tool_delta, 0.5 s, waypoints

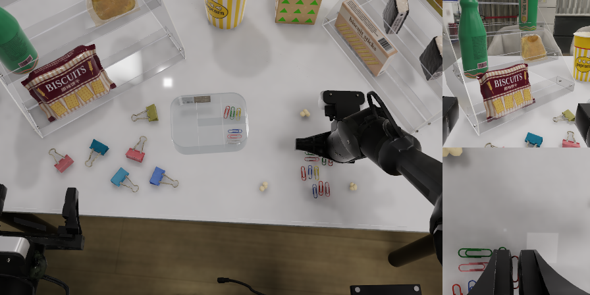R 212 826 310, 2 98 21, 100 -1 -5, 4. L -277 672 183, 5 3 100, 100 6 -5, 90. Camera 850, 0 93 36, 100 0 0

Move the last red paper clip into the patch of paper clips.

R500500500500500500515 L500500500500500500500
